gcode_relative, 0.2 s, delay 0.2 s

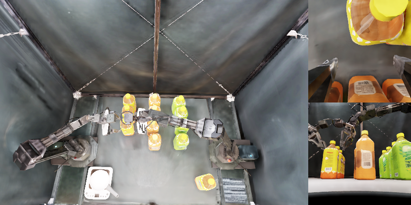R 137 113 176, 2 44 -90, 100 2 4, 69. L 141 216 164, 7 -71 -70, 100 6 4, 69. Camera -214 13 1251, 43 -1 -90, 1 -100 2

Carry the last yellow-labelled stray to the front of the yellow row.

T1 G91 G1 X-18.2 Y-18.7 Z11.9 A-1.9 B-2.4 C0.1 S68.6
T2 G91 G1 X-3.9 Y-17.1 Z19.6 A0.1 B-1.8 C-2.6 S68.6
